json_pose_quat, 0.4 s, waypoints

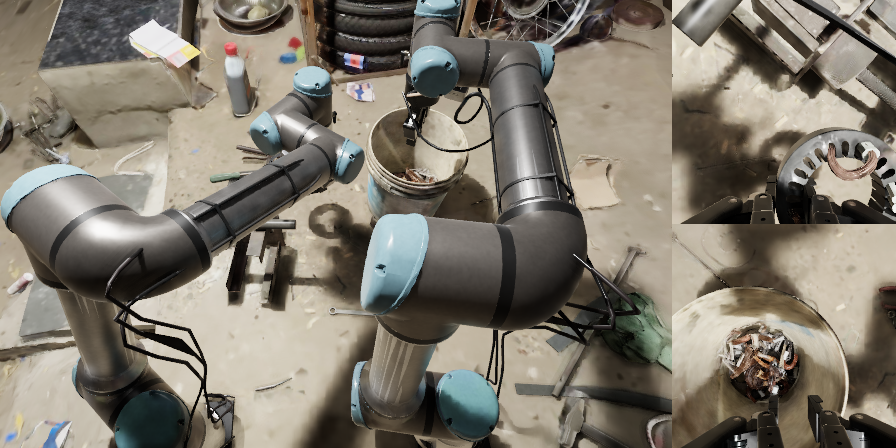R 566 -266 328, 0 0 -100, -87 50 0, 30. L 549 -36 196, -1 1 -100, 84 54 -1, 26. Camera -120 -47 1004, 56 -2 -83, -7 -100 -2
{"right": {"position": [0.566, -0.266, 0.328], "rotation": [0.001, 0.500, -0.866, 0.001], "gripper": 0.030}, "left": {"position": [0.549, -0.036, 0.196], "rotation": [0.007, -0.482, -0.876, 0.000], "gripper": 0.026}}

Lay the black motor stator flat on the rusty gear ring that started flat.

{"right": {"gripper": 0.029}, "left": {"position": [0.509, -0.014, 0.300], "rotation": [0.002, -0.333, -0.943, 0.001], "gripper": 0.000}}
